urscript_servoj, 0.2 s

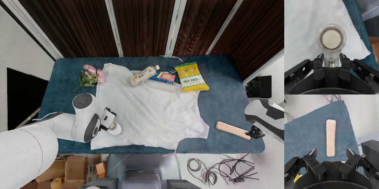R joints -21 3 -17 -141 2 144 24, 377 -548 149, 0 0 -100, -95 32 0, 85. L joints -4 0 -2 -156 3 156 62, 393 210 89, -2 2 -100, -90 43 2, 45. Camera 212 -28 878, 42 3 -91, 2 -100 -3
servoj([-0.3703, 0.0511, -0.3026, -2.4597, 0.0290, 2.5088, 0.4252]) # right
rq_move(1) # right
servoj([-0.0692, 0.0071, -0.0361, -2.7307, 0.0442, 2.7185, 1.0868]) # left
rq_move(121) # left

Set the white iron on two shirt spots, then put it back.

rq_move(0) # right
servoj([-0.0100, -0.1029, 0.0271, -2.8013, 0.0130, 2.6998, 1.2471]) # left
rq_move(241) # left
